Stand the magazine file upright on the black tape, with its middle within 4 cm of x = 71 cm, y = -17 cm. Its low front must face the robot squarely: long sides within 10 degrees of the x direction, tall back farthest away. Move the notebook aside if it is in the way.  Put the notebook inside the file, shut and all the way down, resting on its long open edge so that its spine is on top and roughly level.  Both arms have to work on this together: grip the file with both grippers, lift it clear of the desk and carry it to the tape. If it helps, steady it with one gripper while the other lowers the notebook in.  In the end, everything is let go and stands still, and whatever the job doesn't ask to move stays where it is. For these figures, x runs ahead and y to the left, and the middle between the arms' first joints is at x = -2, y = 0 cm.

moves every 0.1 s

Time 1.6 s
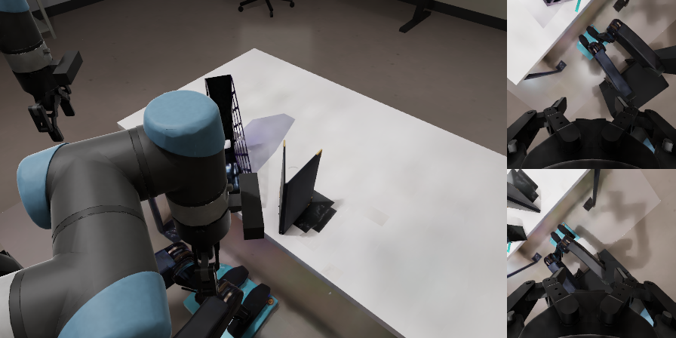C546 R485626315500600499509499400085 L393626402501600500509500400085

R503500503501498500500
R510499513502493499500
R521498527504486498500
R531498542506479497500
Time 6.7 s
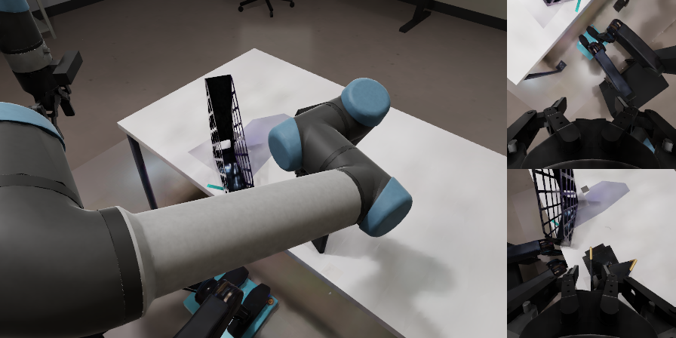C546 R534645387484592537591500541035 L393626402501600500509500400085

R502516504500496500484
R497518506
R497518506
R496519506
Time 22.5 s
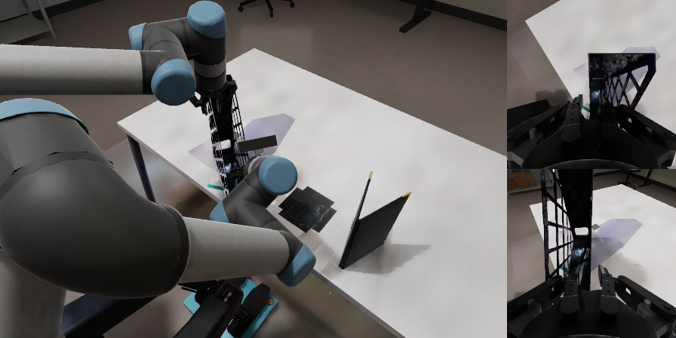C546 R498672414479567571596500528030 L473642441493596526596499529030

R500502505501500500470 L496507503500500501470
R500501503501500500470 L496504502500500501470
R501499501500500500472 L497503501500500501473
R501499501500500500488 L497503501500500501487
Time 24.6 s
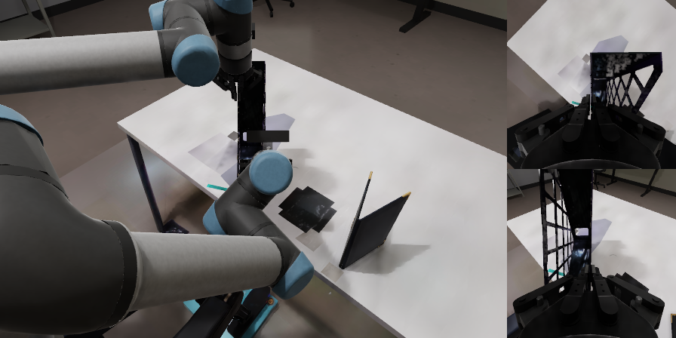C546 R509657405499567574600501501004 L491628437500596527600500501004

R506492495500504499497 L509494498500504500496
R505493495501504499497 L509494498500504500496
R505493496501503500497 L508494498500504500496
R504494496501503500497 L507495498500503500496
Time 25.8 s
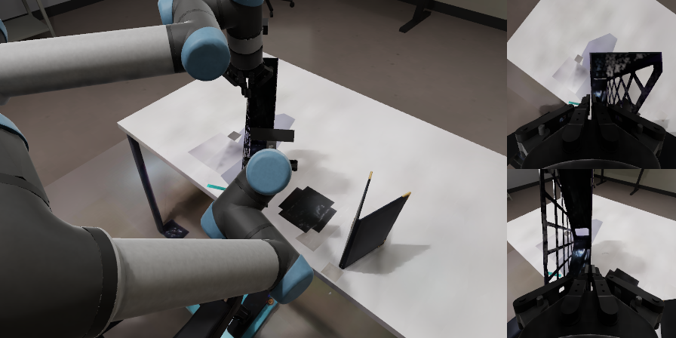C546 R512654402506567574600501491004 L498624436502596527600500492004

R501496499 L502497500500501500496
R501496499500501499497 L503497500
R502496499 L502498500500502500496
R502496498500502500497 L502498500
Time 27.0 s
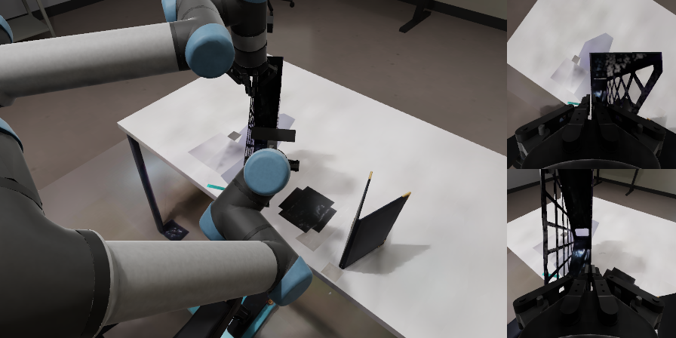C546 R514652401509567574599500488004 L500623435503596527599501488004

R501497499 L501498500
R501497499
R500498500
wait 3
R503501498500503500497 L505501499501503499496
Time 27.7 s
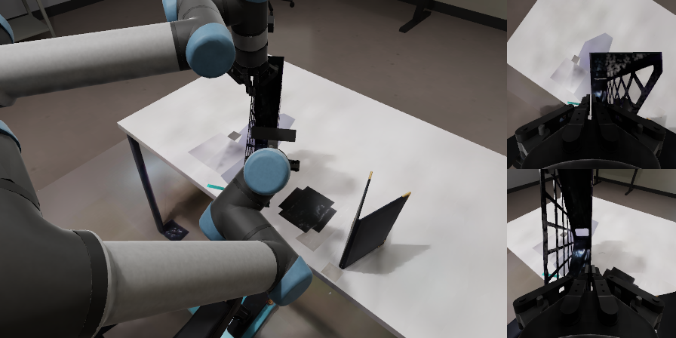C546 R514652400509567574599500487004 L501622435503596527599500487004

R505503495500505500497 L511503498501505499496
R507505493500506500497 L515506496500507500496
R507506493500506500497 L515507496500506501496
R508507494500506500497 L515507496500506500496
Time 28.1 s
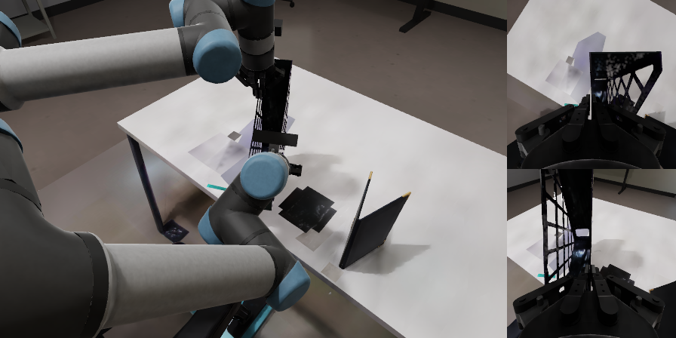C546 R516653398515567573598500480004 L506624434505596527598500480004

R507508494500506500497 L515507495500506500496
R506507495500505500497 L512507496500505500496
R506507494500505500497 L513507495500505500496
R507507494500506501497 L514507495500506500496
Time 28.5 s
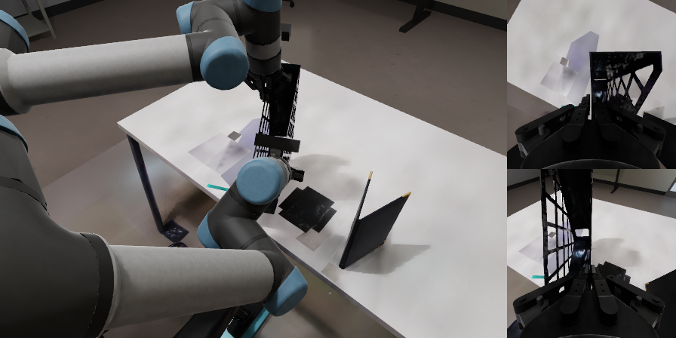C546 R519655396520567572596500474004 L510626432508596527597500474004

R507508494500506501497 L516508495500507501496
R507509494500506501497 L515508495500506501496
R507509494500506500497 L515508494500506500496
R508509494500506500497 L515508494499506500496
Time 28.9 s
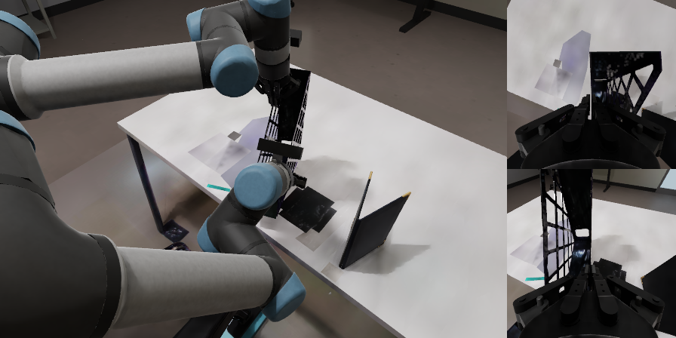C546 R521657394524567570594500467004 L515628431509596527595500468004

R506507495500505500497 L513507495499506500496
R506508495500505500497 L513507495499505501496
R506508494500506500497 L513507494500506500496
R507509494500506501497 L515508494500506500496
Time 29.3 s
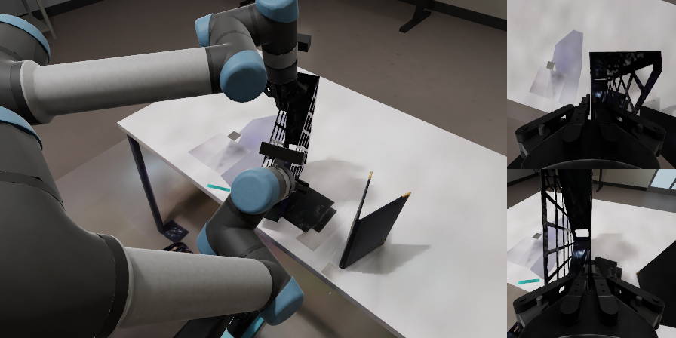C546 R523658392530567569592500461004 L520630429511596525592500461004

R507509494500506501497 L515508494500506500496
R507509495499506501497 L515508494500506501496
R507509494499506500497 L515508493500506501496
R506508495500505500497 L513507494500506501496
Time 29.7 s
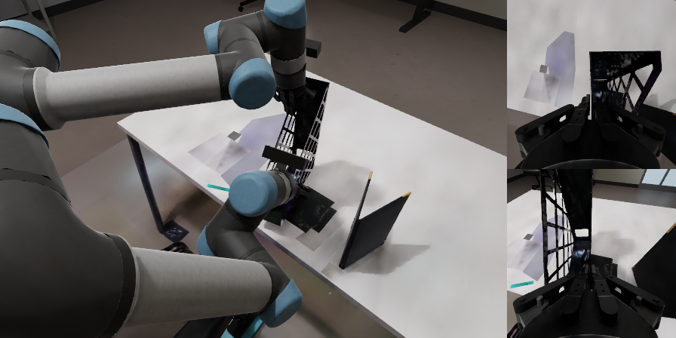C546 R526661390535567566589500453004 L526632427513596525589500454004

R506508495500505500497 L513507494500506500496
R507508496500506500497 L514507494500506500496
R507509495500506501497 L515508493500506500496
R507509495500506501497 L515508493499506501496
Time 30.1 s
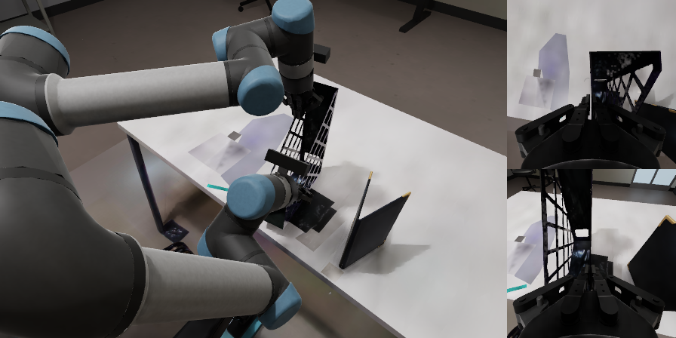C546 R529663388539567563585500447004 L531634425515596524585500448004

R507509495500506501497 L514508493499506501496
R507509495500506500497 L515508493499506501496
R506508495500506500497 L513507493500506500496
R506508495500506500497 L513508493500506500496
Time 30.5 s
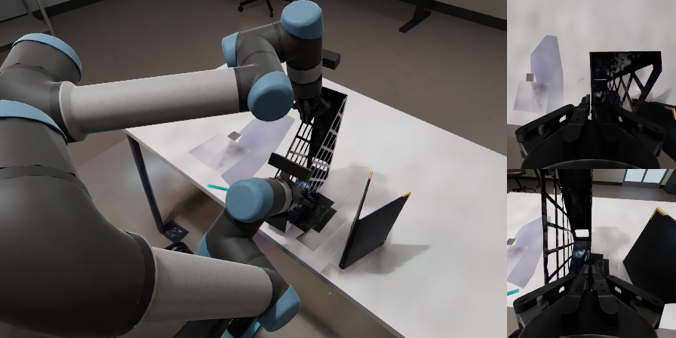C546 R531665386544567560581500441004 L536636423516596522581500442004

R507508496500506500497 L513508493500506500496
R507509496500506500497 L514509493500506501496
R507509495500506500497 L514508493500506501496
R507508495500506501497 L514508493500506501496
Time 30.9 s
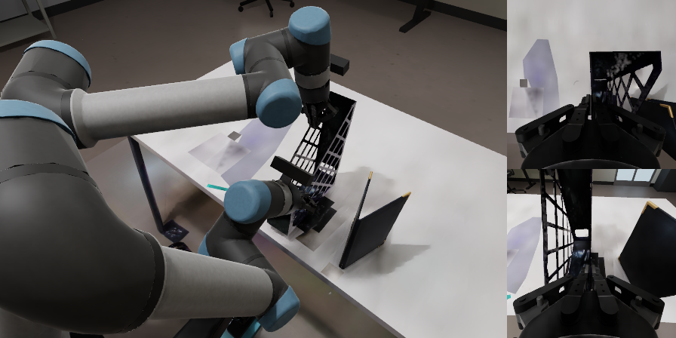C546 R533667385548566557576500436004 L541638421518596522577500436004

R507508495500506501497 L514508493499506500496
R506508496499505501497 L513508493499506500496
R504510498499503500497 L508509496500504500496
R502511500 L503510498
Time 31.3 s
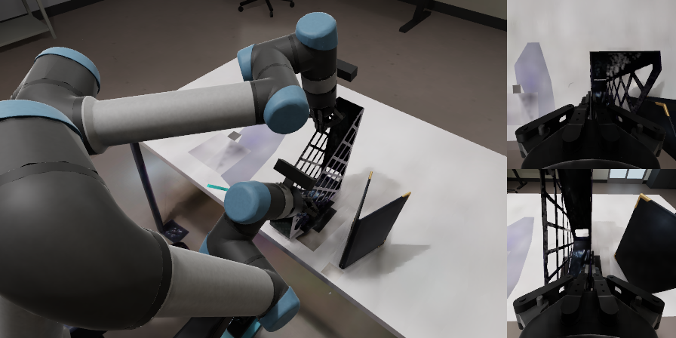C546 R535669383551567554573500432004 L545640419519596520573500432004

R501511501 L500510499
R500510500 L500509499
R500506500500500500527 L500505498499500501526
R500504500500500500527 L499503498499500501526
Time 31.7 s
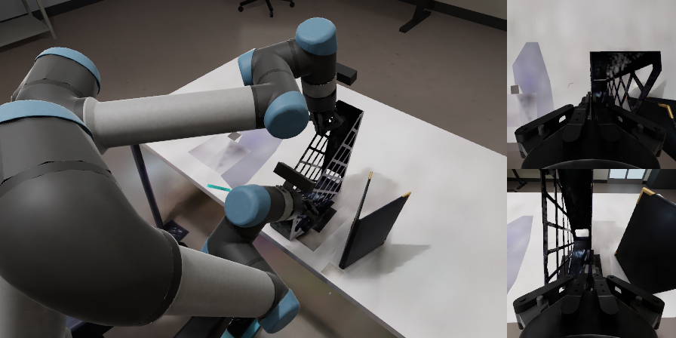C546 R536671383551567554573500432010 L545642419519596520573500432011

R500504500500500500527 L499503499500500501526
R500504500500500501513 L499504500500500501513
R499503500 L499502500
R499503500 L499502499
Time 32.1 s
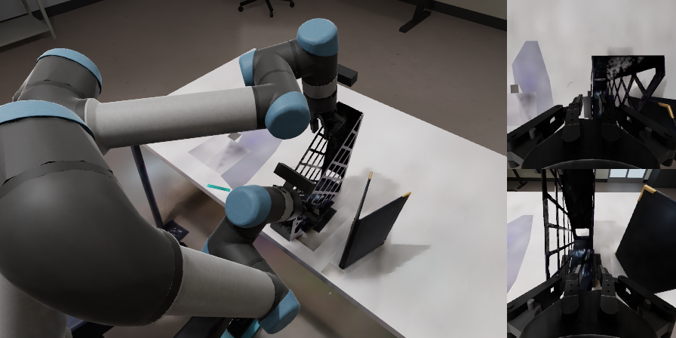C546 R535672383550567554573500432030 L545643419519596520573500432030

hold
hold
hold
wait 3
R497495496500500500528 L496494497500500500540
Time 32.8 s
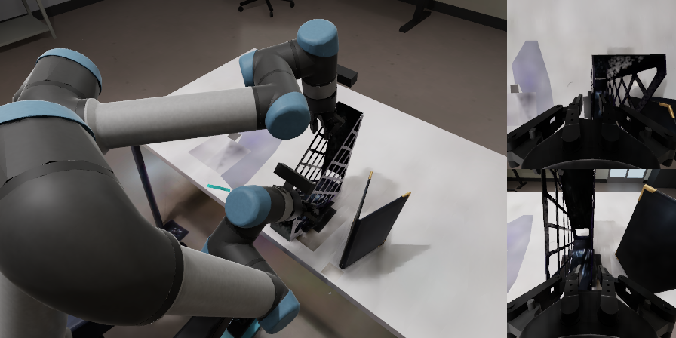C546 R535672383550567554573500432031 L545643419518596520573500432031

R494489493500500500528 L493488494500500500540
R489478488500500500526 L488478488500500500540
R486471485500500499513 L486471485500500500540
R487472485 L487472485500500500528
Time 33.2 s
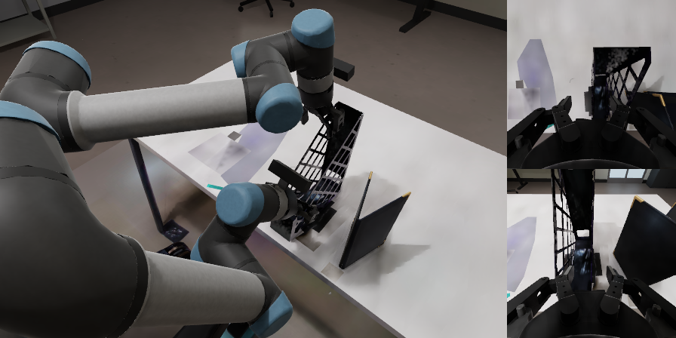C546 R531665379551567554573500432058 L541636415518596520573500432074

R490478488 L490477488500500499517
R495488494 L495488493500500499505
R498494497 L497493496
L500497498
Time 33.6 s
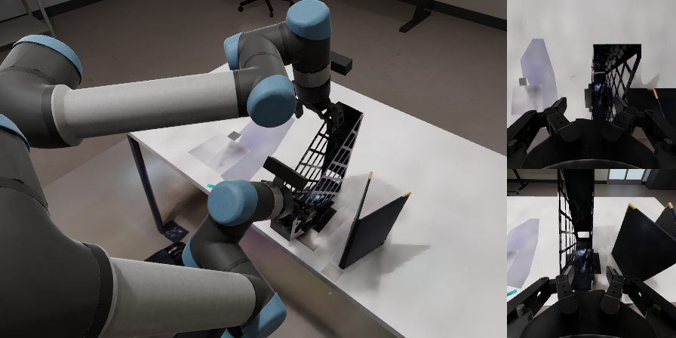C546 R529661377551567554573500432058 L539632413519596520573500432085

L500498498
L500498498
L500498499
L500497499
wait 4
L495493503500502500500
L479476511500506499500
L454454521500512499500
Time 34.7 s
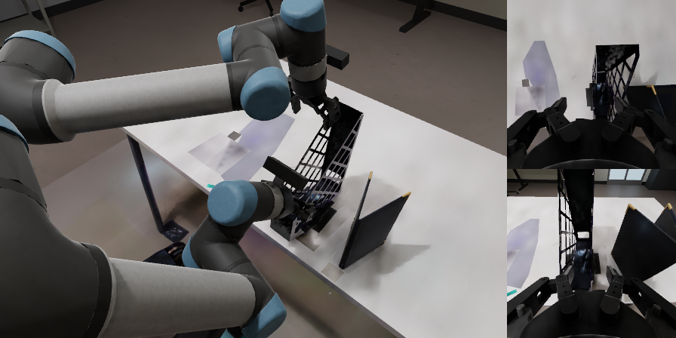C546 R529661377551567554573500432058 L535627415520596519570499428085

L429437529500517498500
L411429531501520497500
L400430527502522496500
L398437521503522495500
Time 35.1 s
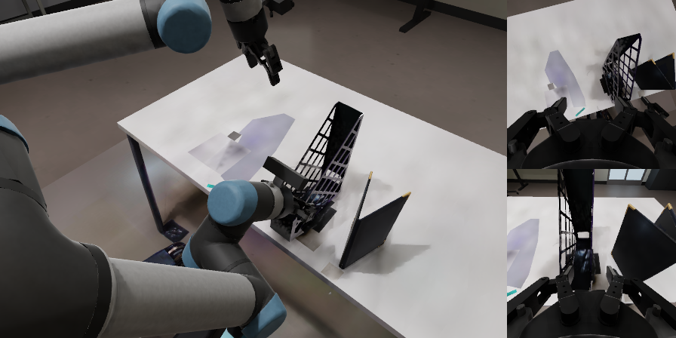C546 R529661377551567554573500432058 L508604424527595515553498415085

L405449514504520495500
L422464508504516496500
L449480503503510498500
L477493502501505499500
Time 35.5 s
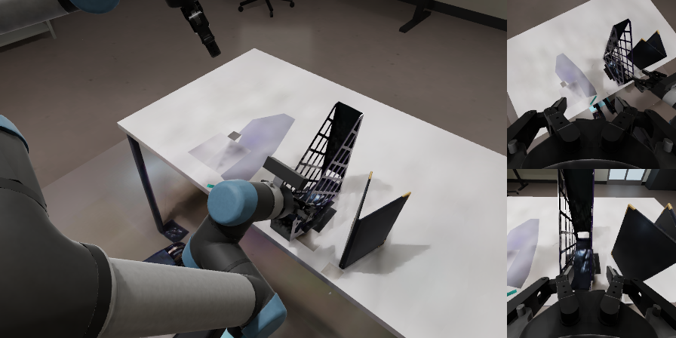C546 R529661377551567554573500432058 L478588427536593512532500405085

L494501502
L499503502
L499503502
L499503502
L499503502
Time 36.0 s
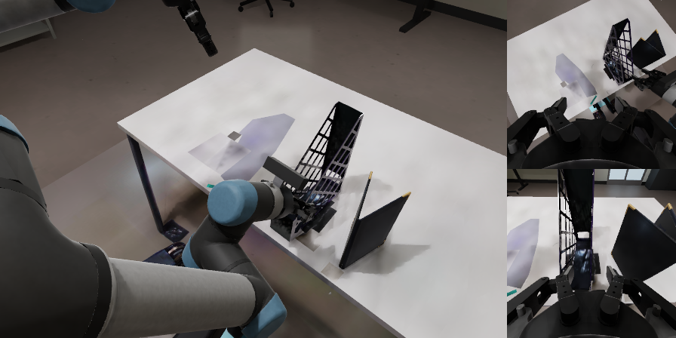C546 R529661377551567554573500432058 L477588427536593512532500405085

L500502501
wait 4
R506496494
R522485479498500501500
R540470458497500502500
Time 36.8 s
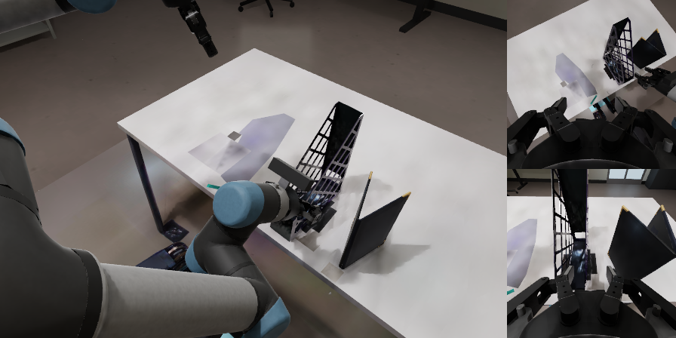C546 R534658372550568553573499432058 L477589427536593512532500405085

R551457440497499503500
R548452433498499502500
R538455438
R523468457
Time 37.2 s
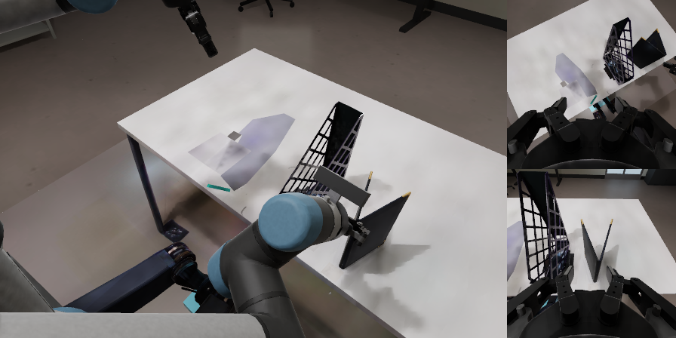C546 R549643350548571552574500432058 L477589427536593512532500405085

R511484479
R503495495
hold
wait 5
R503504503
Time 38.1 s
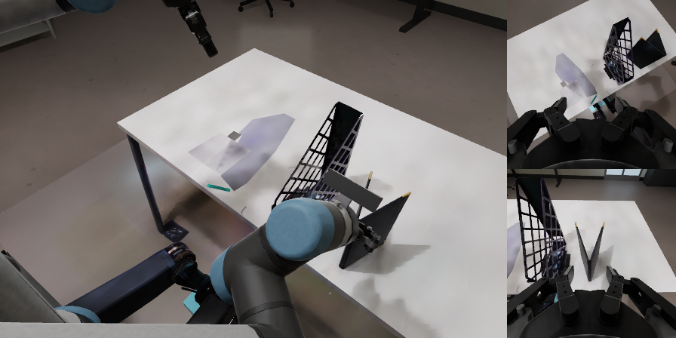C546 R551640347548571552574499432058 L477589427536593512532500405085

R506509507
R508512509
R508513509
R508512509
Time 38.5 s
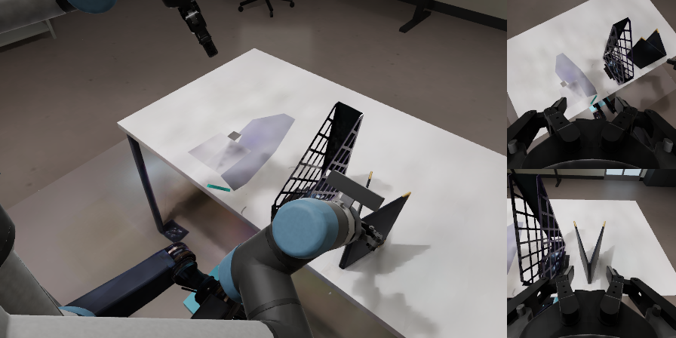C546 R554644350548570552574499432058 L477589427536593512532500405085

R508513509
R508513509
R507513509
R505510507
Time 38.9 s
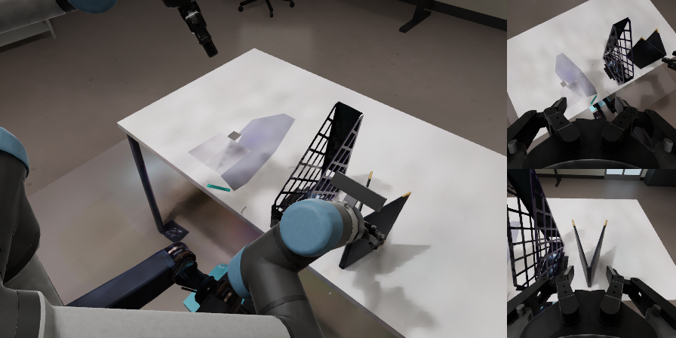C546 R556648353548570552574499432058 L477589427536593512532500405085

R505510507
R507511508
R508513509
R508513509
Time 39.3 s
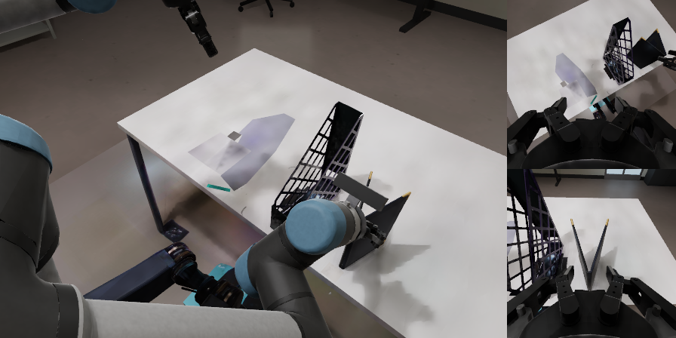C546 R559651355548570552574499432058 L477589427536593512532500405085

R507514509
R507512509
R505509506
R504507505
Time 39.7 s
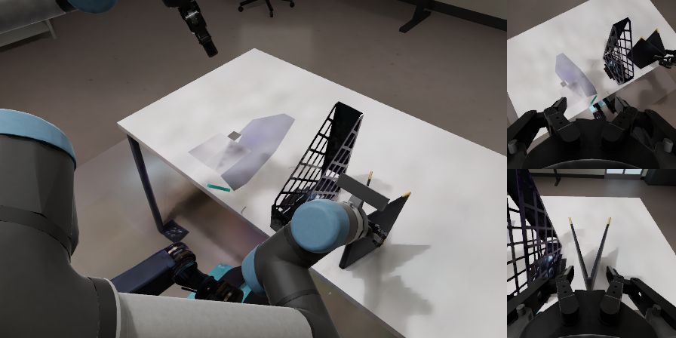C546 R561655358548570552574499432058 L477589427536593512532500405085

R502505503500500501460
R501504502500500501460
R500502500500500501460
R500501500500500501460
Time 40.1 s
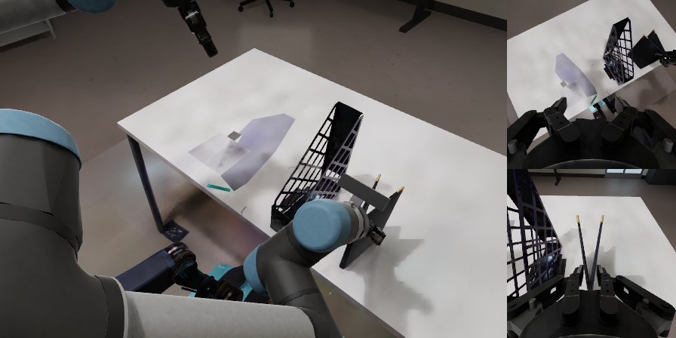C546 R561655358548571552574500432020 L477589427536593512532500405085

R500502500500500501475
R500501500500500500485
R500501500500500500488
R500501500500500500488
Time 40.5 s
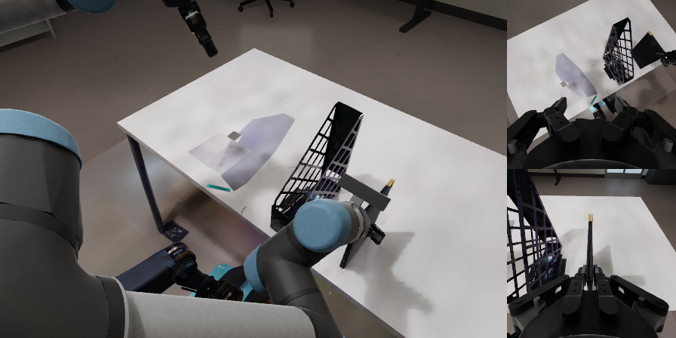C546 R561655358548571552574500432012 L477589427536593512532500405085

R499501500500500500488
hold
hold
hold
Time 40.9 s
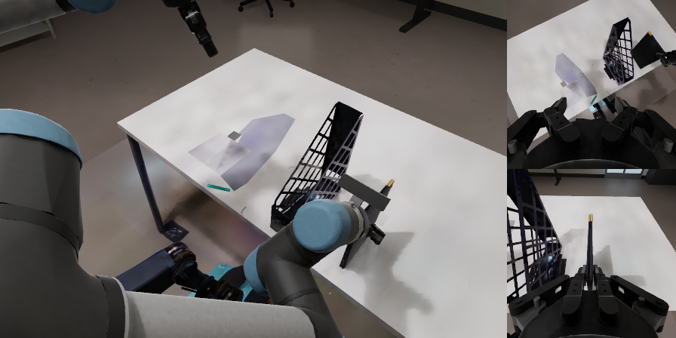C546 R561655358548571552574500432012 L477589427536593512532500405085

hold
R500496500
R500492500
R498481498499498499490
R496473495497495496490
R493464492494492493490
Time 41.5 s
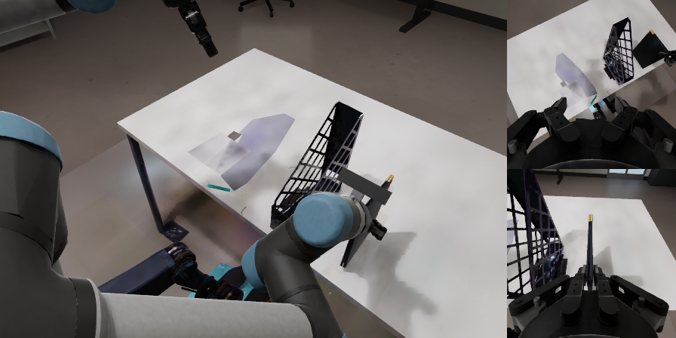C546 R560650357547571552576497435012 L477589427536593512532500405085

R491462490492489491490
R490460489492488490490
R490461488492488489490
R492467490493490491490
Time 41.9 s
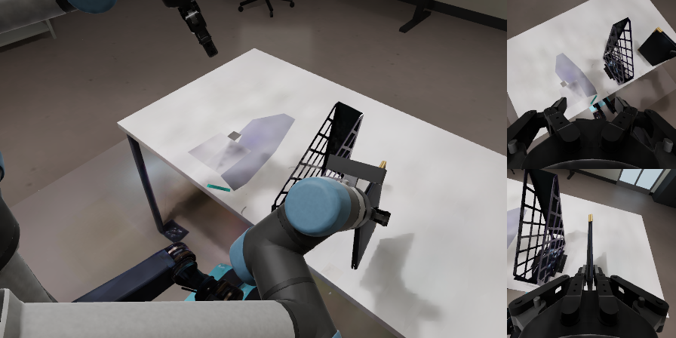C546 R556637353548571551583481448012 L477589427536593512532500405085

R494474492494492493490
R498485496487480485490
R499491499478466475490
R501496500471456467490
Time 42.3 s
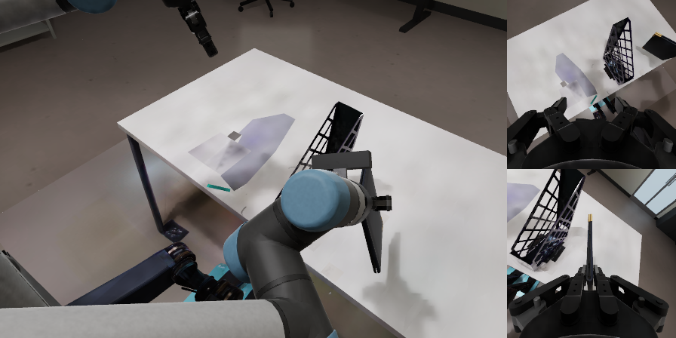C546 R555633352548571551587455480012 L477589427536593512532500405085

R500496500470456467490
R501496500471457467490
R500497500470456468490
R500497500471456468490
